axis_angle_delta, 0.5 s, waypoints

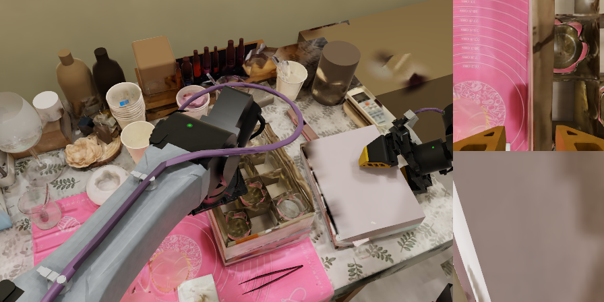R 310 -333 47, 30 68 -66, -26 -61 -75, 92. L 312 18 147, 33 -3 -94, 4 -100 5, 26. Camera 14 77 693, 55 -17 -82, -30 -95 0

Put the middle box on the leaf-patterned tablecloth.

right position: -1.2 -1.7 -1.6; rotation: -0.30 0.95 -0.11 5.3; gripper: 9.2
left position: -1.5 5.9 5.0; rotation: 0.44 0.85 -0.29 1.3; gripper: 2.6
